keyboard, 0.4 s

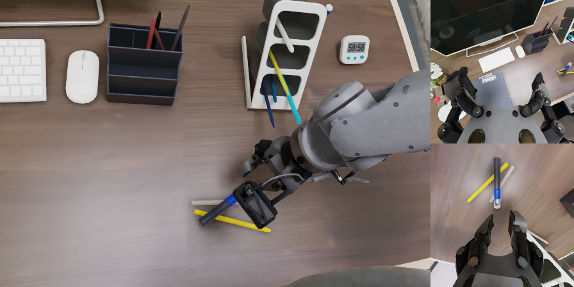R 234 702 168, -25 96 -9, -64 -10 76, 32. L -287 434 168, 19 57 80, 97 3 -26, 121. Camera 802, 21 93 30, 98 -22 0

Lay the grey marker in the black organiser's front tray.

R> a10 f17 s14 k2 e2 l3
